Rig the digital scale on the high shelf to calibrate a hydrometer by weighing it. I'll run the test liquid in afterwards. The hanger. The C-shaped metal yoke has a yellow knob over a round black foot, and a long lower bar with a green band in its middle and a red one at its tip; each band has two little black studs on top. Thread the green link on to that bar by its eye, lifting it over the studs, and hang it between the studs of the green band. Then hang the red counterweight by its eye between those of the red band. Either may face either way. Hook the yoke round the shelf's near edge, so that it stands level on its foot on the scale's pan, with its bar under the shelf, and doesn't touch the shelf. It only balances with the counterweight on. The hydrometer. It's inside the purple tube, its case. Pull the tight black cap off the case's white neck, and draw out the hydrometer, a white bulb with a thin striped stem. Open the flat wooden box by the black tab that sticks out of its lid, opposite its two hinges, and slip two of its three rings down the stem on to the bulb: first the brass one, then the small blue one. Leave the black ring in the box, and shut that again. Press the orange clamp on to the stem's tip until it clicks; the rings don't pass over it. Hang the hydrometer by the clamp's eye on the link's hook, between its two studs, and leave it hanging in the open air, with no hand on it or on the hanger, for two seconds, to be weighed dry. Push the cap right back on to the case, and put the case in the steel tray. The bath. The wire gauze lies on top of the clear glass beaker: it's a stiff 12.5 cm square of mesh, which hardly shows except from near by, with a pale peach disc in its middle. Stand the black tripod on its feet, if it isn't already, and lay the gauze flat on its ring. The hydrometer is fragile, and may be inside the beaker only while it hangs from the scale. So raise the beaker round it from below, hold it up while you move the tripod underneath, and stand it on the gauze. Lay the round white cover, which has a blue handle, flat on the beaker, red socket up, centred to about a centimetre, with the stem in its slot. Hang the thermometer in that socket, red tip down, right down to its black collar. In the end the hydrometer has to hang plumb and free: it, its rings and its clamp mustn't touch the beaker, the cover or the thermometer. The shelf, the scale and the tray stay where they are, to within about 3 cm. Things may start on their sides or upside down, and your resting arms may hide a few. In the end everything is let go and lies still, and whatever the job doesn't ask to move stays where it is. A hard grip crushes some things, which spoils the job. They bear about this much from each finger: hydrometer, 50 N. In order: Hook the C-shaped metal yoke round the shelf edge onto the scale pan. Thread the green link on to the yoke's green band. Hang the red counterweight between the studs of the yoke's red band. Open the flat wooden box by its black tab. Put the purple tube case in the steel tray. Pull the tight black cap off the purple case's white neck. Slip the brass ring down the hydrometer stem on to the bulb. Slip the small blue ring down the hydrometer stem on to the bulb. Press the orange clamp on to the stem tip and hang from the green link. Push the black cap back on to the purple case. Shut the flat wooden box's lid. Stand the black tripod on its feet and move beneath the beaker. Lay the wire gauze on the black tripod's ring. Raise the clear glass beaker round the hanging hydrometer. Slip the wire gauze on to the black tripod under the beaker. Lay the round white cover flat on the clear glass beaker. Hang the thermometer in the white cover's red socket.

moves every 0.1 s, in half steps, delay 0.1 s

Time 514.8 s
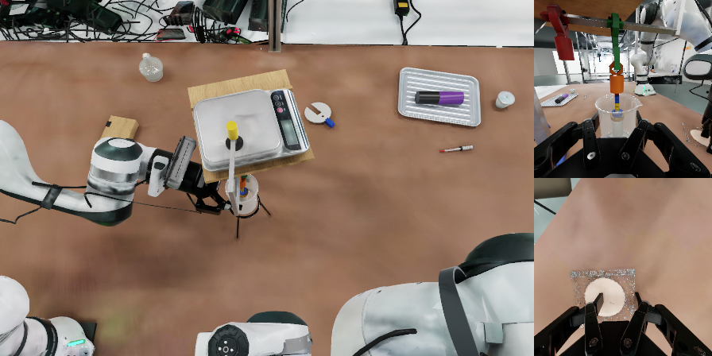C566 R492756246503600497430505571066e579612253 L492705332596513476475500403068e334642316

R517498489
R513498491
R512498492
R509498495
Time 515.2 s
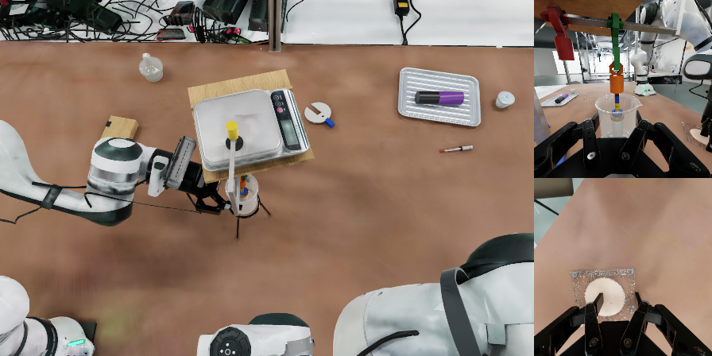C566 R493755245504600497430505571066e579611253 L492705332596513476475500403068e334642316

R507498499
hold
R500498506
R498498507
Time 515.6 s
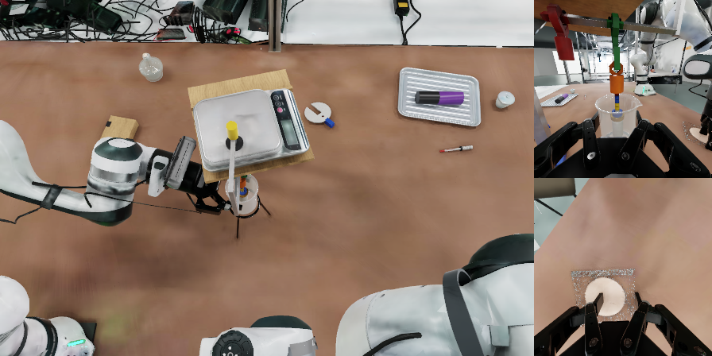C566 R495755244504600496429506571066e580611253 L492705332596513476475500403068e334642316

R498498507
R498498507
R498498507
R498498507
R498498507
R498498507
R497498505
R497498505
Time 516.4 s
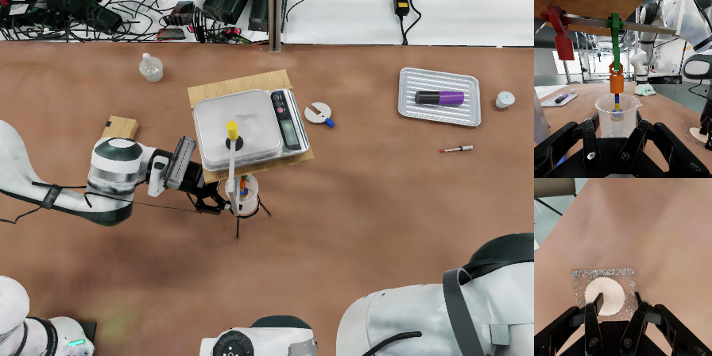C566 R495755244504600497429505570066e580611253 L492705332596513476475500403068e334642316

R495498504
R496498501
R496498501
R496498501
R499498498
R500498497
R505498490
R510498487
R516498481
